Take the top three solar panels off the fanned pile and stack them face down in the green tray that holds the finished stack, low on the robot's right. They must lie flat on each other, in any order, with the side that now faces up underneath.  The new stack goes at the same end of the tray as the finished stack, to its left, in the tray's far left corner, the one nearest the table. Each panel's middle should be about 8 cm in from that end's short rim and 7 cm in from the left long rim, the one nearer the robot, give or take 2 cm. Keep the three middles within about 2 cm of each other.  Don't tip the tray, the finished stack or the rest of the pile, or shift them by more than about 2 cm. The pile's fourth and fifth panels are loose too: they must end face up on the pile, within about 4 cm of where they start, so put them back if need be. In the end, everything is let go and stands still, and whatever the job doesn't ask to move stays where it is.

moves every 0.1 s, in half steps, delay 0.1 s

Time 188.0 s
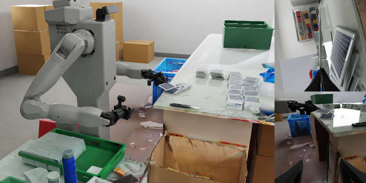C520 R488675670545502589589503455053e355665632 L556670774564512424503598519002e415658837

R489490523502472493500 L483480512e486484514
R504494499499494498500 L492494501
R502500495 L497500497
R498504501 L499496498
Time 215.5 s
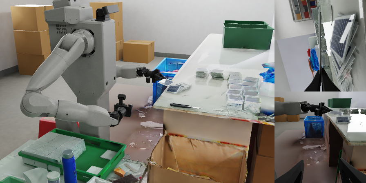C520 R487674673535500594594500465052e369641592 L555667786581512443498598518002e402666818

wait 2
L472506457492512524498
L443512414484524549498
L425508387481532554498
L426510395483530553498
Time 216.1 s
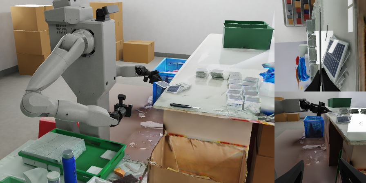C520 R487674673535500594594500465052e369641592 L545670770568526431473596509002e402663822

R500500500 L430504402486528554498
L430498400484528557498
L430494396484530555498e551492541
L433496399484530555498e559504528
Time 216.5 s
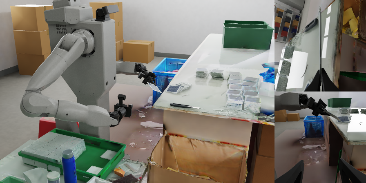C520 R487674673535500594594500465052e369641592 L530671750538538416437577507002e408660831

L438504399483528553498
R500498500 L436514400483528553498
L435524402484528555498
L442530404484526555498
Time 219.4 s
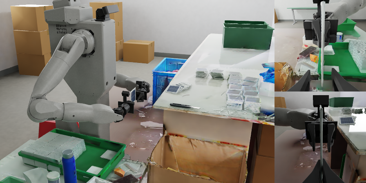C520 R491674687534500594594501466002e372650598 L497677700465508407406499535038e431674820

R448548427495516544499 L530480576500500500509
R438566442496522559499 L519482563
R433568456498522565499 L511478549
R431564457498522565499 L513478548
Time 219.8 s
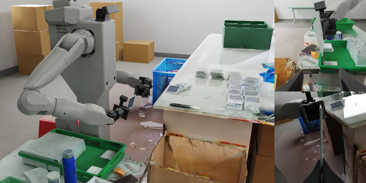C520 R484681674545512589584527454002e365636590 L502674714465508407406499535053e433670827

R434562454497522563499e469416467 L515478548
R435560451497520563499e479418467 L516478550
R434564452499522566499 L516478550
R429566456498522565499 L515478548
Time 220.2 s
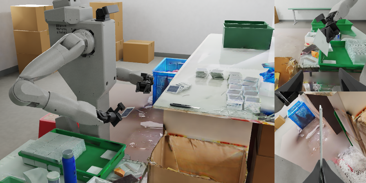C520 R475691665551532580556558441002e360621584 L506670723465508406406499535053e433667832

R430562455495520563499 L508488529
R436558453497520563499 L502496512
R437556455498520560499 L499498503
R436558453497522561499 L498496501
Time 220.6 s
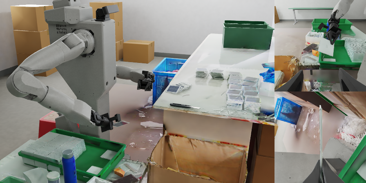C520 R463702657544554572515575435002e362608578 L508668728466508406406499534053e433665834

R436558453497522563499 L499496503
R440554452498520560499 L499496503
R465532468498512535499e515482488
R486512486498502511499e512488491
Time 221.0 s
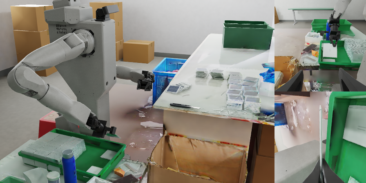C520 R452712649530570565474572435002e364602575 L507668728465508407406499535053e433665835

R502500493
R509496490
R502500493
R498502494
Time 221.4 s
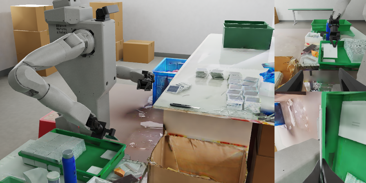C520 R451713648528571565472570435002e365602575 L507668728465508407406499535053e433665835

R499502496
hold
R499534496
R499566496
R503584497
R502584506e462602559
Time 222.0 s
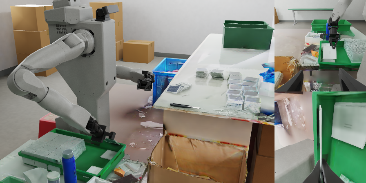C520 R450722646526572564472569434002e361610579 L507668728465508407406499535053e433665835

R508568504
R514550497
R513528500
R509518497
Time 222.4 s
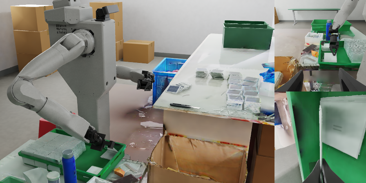C520 R450733647527571565471570435002e357623586 L507668728465508407406499535053e433665835

R504510501
R503504501
R501500504501500497526
R501500504501500497526
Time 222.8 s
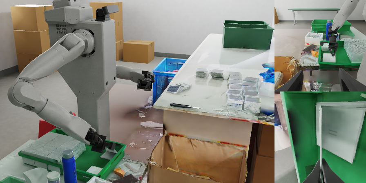C520 R451734646528571565472570435008e357624587 L507668728465508407406499535053e433665835

R501502502500500500540
R501504502500500500534
R500502500500500500540
R502502499500500500539
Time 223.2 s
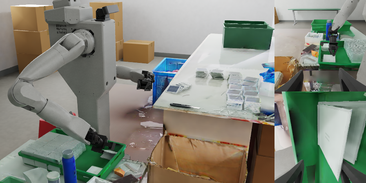C520 R451735646528571565472571435065e357625587 L507668728465508407406499535053e433665835

R501500497500500500525
R501500497499500498509
hold
hold
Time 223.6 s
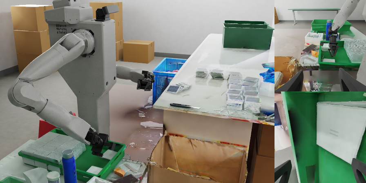C520 R451735646528571565472570435089e357625587 L507668728465508407406499535053e433665835

hold
R495500493
R493500486501502502500
R485504478
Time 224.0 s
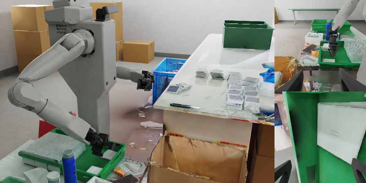C520 R451735646528570565472571435089e357625587 L507668728465508407406499535053e433665835

R485506471
R484502468
R485498469
R484480474
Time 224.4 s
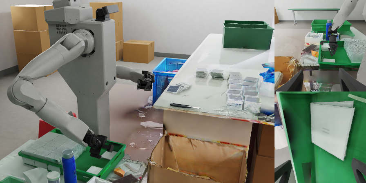C520 R449735641528570565472571436089e358621585 L507668728465508407406499535053e433665835

R486464479
R490438489
R492426496
R492422507
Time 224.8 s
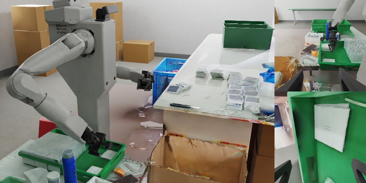C520 R448724637530570565471571436089e362608578 L507668728465508407406499535053e433665835

R495422515e574384445
R494424519e580386450
R507416512e584382457
R512434504e566410470
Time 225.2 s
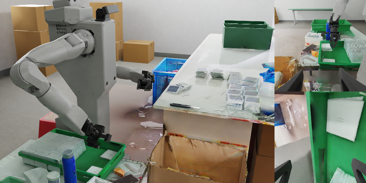C520 R448713640529570565471571436089e371592570 L507668728465508407406499535053e433665835

R500462500e543442482
R496490499
hold
hold
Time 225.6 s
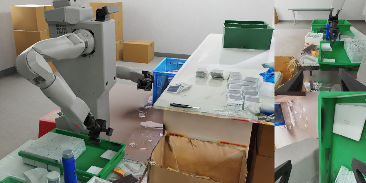C520 R449708640528571564472570435089e378583568 L507668728465508407406499535053e433665835

hold
hold
hold
hold
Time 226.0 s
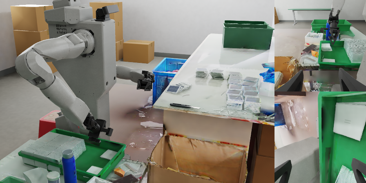C520 R449708640528571565471571435089e377584568 L507668728465508407406499535053e433665835

hold
hold
hold
hold
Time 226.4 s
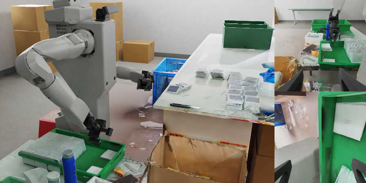C520 R449708640528571565471571435089e377584568 L507668728465508407406499535053e433665835

hold
hold
hold
hold
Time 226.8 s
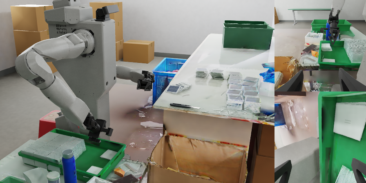C520 R449708640528571565471571435089e377584568 L507668728465508407406499535053e433665835

done
